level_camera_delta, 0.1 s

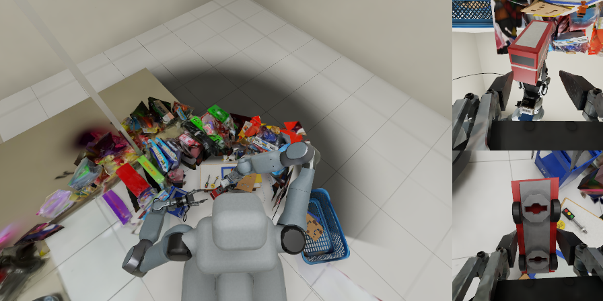R -26 1360 442, -44 89 -15, -57 -15 81, 50. L -138 1367 405, 95 9 30, -30 0 95, 62. Camera 1647, 0 88 47, 100 1 0

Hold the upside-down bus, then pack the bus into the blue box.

R501500500521457507458 L500499499500500500501
